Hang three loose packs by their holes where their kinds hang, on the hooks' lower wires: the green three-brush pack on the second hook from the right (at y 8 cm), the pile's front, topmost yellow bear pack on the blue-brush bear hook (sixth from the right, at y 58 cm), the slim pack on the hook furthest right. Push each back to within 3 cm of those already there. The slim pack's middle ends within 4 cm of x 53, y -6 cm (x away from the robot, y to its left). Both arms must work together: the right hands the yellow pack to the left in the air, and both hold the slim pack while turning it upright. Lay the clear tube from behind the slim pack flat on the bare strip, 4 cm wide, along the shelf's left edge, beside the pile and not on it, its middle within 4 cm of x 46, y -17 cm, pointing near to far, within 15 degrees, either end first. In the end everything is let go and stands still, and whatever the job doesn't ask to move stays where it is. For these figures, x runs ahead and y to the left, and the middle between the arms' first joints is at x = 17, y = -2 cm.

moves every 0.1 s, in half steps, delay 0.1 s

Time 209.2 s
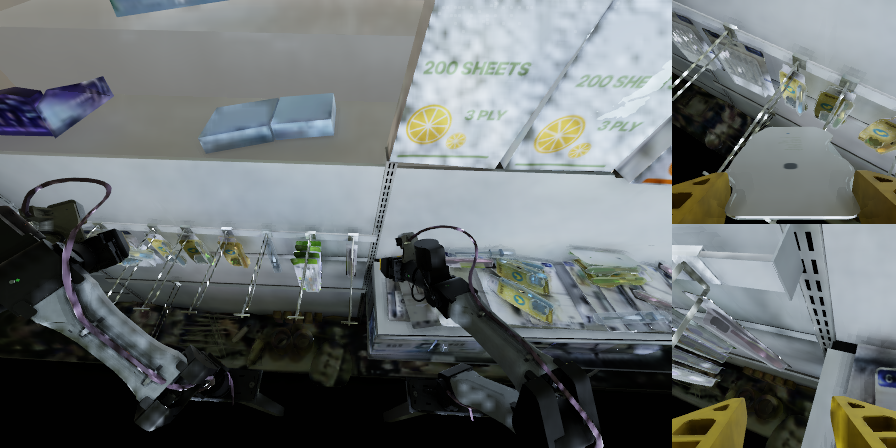C552 R539677355460559570592525531041 L376618326462566565587503548059

R549516500497476467500 L453502441472504526490
R552516497497476467500 L456508440469506523490
R553516495494474468500 L456510440467508522490
R553512495494474468500 L454514437467508520490
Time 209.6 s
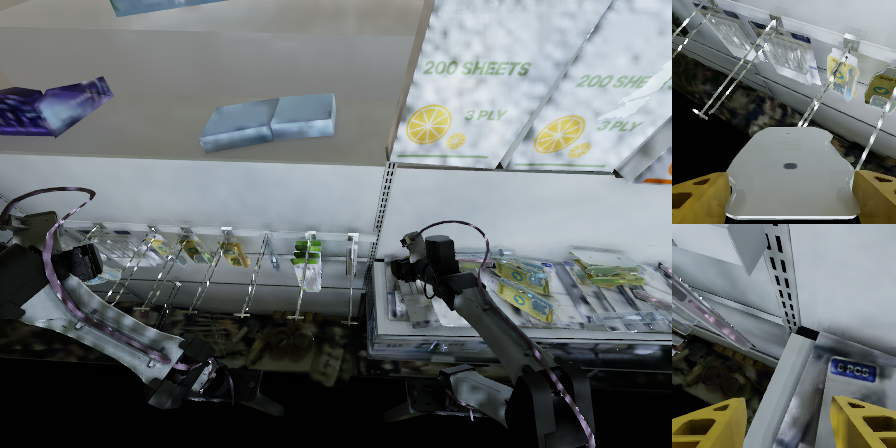C552 R548680356464566566591510539041 L366617317451567555584521550059

R553510493494472470500 L456524438465510515490
R553510489494472470500 L458530440464514511490
R553510487494470470500 L457536442466514507490
R534508487495476479500 L474530461473514503490
